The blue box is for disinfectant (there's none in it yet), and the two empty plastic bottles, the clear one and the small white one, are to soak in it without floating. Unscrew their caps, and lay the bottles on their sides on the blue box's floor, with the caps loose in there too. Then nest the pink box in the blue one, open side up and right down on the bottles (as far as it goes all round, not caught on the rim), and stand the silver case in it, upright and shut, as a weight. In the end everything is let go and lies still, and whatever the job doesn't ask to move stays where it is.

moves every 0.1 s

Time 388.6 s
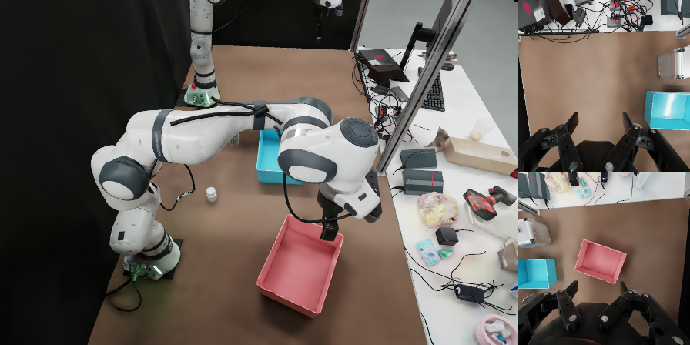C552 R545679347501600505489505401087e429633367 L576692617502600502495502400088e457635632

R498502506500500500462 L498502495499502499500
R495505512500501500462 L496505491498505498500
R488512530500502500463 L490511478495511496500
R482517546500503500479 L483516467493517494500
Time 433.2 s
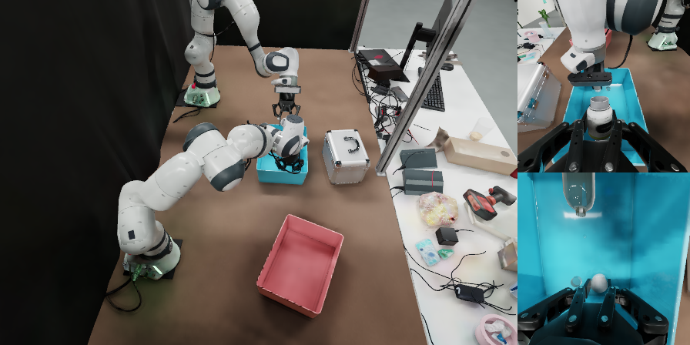C552 R538790478500600500600500491038e468669398 L534751522493571430400500509047e456636618

R501501502
R500498500
R499496499
R498497499
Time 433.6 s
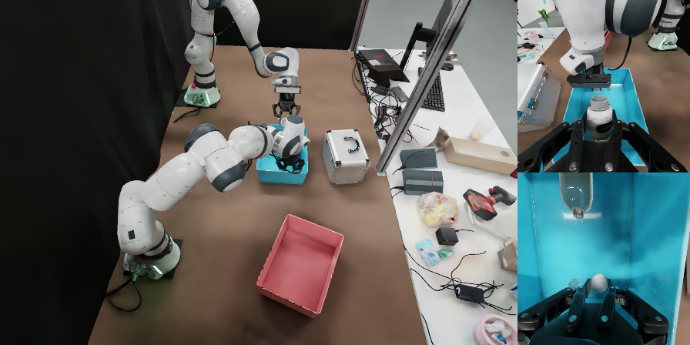C552 R539791479500600500600500491037e468670399 L534751522493571430400500509047e456636617

R498498497
R498498497
R498498496
R498498496
R498498497
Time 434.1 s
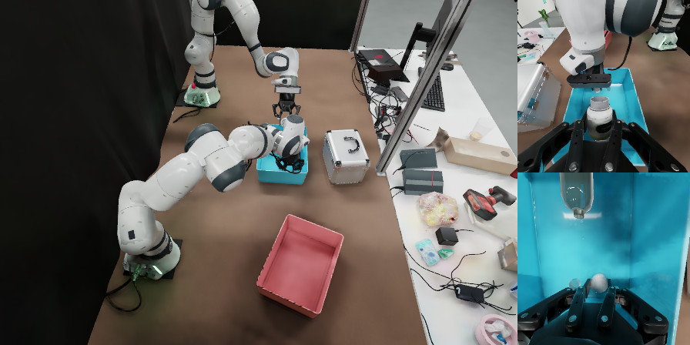C552 R539791479500600500600500491037e468670399 L534751522493571430400500509047e456636617

R498498497
R498498498
R498498498
R498499498
R498499498
R498500498
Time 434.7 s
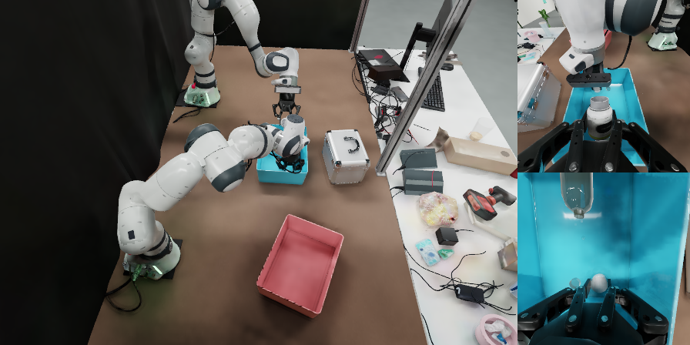C552 R539791478500600500600500491037e468670398 L534751522493571430400500509047e456636617

R498500498
hold
hold
hold
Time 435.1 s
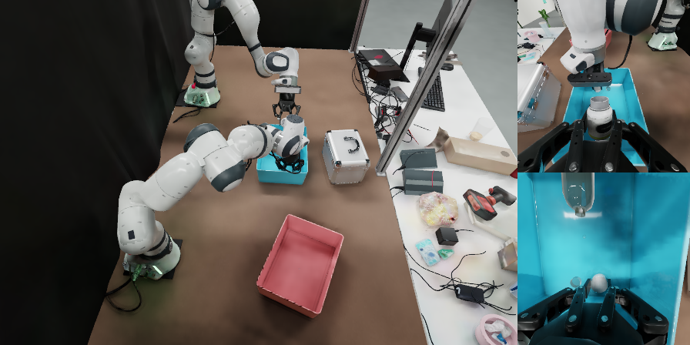C552 R538790478500600499600500491037e468670398 L534751522493571430400500509047e456636617

hold
hold
hold
R501500501501500500515
R501501501501500500515
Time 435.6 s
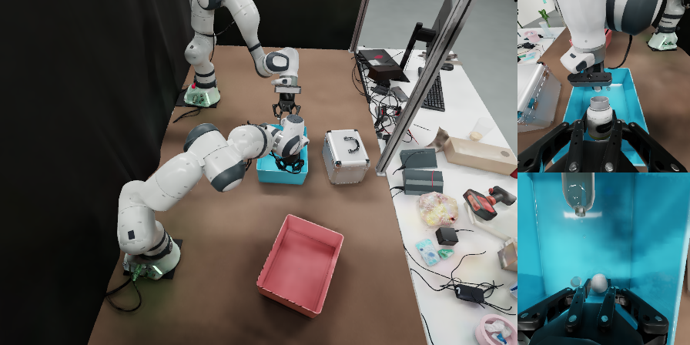C552 R538790478500600499600500491039e468669398 L534751522493571430400500509047e456636617

R501500501501500500515
R500501502501500500511
R500501502
hold
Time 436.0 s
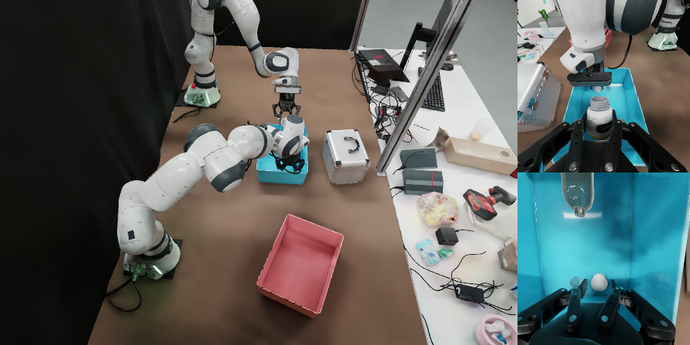C552 R539790478500600500600500491052e468669398 L534751522493571430400500509047e456636617

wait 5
R500494500
R500487500
R500467498
R499449496
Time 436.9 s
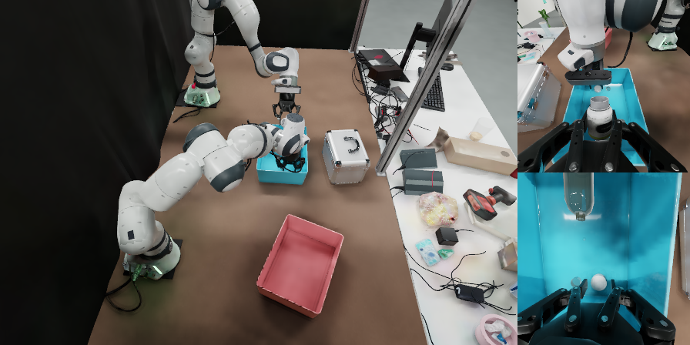C552 R540787479501600501600499491052e467668397 L534751522493571430400500509047e456636617

R497431490
R494420486499501502500
R491428473499506503500 L499502498503500500490
R489440462499510503500 L499505495506500499490
